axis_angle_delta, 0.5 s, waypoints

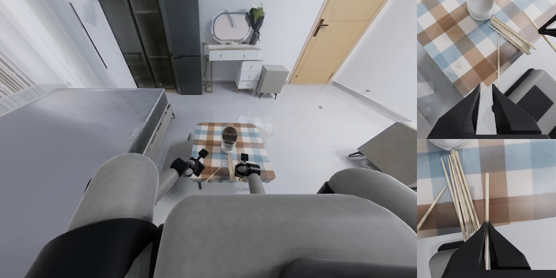R 435 -151 52, 42 -7 -91, -17 -99 0, 4. L 434 107 123, 41 -38 -83, -68 -73 -1, 22. Base. Camera 64 59 772, 69 1 -73, 0 -100 -1

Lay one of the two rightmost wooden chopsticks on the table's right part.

right position: 2.7 -9.2 -0.2; rotation: -0.03 0.16 0.99 6.4; gripper: 0.0
left position: 0.0 0.0 0.0; rotation: -0.97 0.23 -0.01 0.1; gripper: 2.2
base: 0.0 0.0 0.0
